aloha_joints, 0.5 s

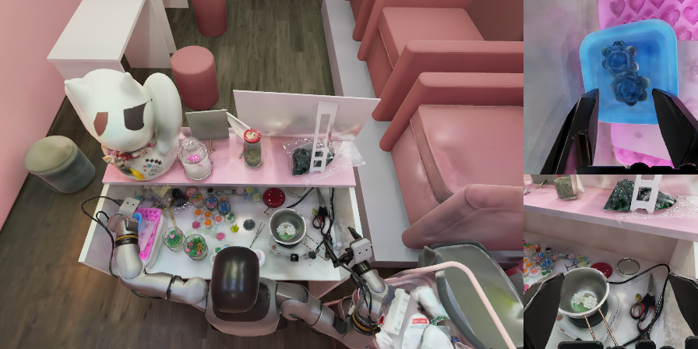R joints 38 -63 -107 -22 81 74 50, 166 -275 331, 88 38 -27, 39 -92 -1, 82. L joints -101 97 -101 27 -44 55 -48, 256 447 141, 31 25 -92, -16 -94 -31, 39. Camera -102 -50 1135, 51 1 -86, 2 -100 1
[-1.770, 1.700, -1.756, 0.465, -0.761, 0.953, -0.836, 0.48, 0.663, -1.101, -1.870, -0.390, 1.420, 1.287, 0.880, 1.00]

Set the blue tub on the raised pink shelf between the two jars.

[-1.852, 1.740, -1.731, 0.424, -0.709, 0.995, -0.900, 0.47, 0.663, -1.101, -1.870, -0.390, 1.420, 1.287, 0.881, 1.00]
